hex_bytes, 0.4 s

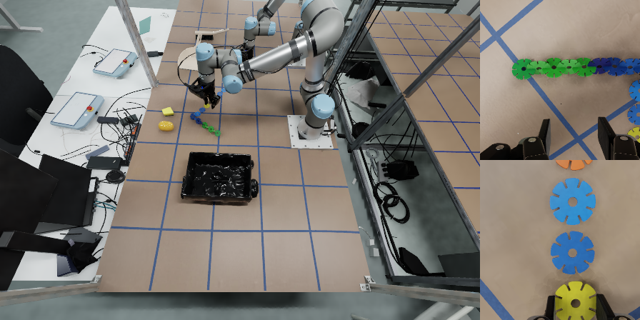R 98 993 1325, 0 100 0, -81 0 59, 38. L -126 843 799, 0 100 0, -81 0 58, 44. Camera 1018, 4 88 48, 100 -5 0

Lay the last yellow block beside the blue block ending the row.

7EC7FC87A8008008009638008008008008008007FF
